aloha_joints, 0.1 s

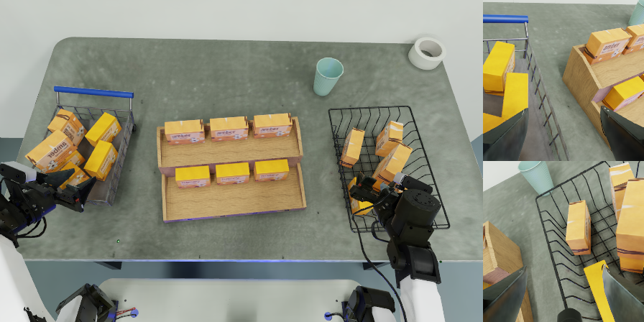R joints -10 40 30 -21 -9 21, 279 -323 177, 84 1 -54, -23 -90 -37, 62. L joints 40 60 47 -46 57 40, 269 336 203, 74 -45 -49, -39 -89 24, 63. Camera -10 1 883, 43 -2 -90, 0 -100 3
[0.702, 1.044, 0.814, -0.794, 0.999, 0.695, 0.71, -0.173, 0.694, 0.531, -0.374, -0.164, 0.360, 0.71]

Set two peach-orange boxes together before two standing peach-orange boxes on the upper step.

[0.726, 1.236, 1.009, -0.968, 0.942, 0.936, 0.70, -0.187, 0.844, 0.640, -0.428, -0.081, 0.334, 0.70]
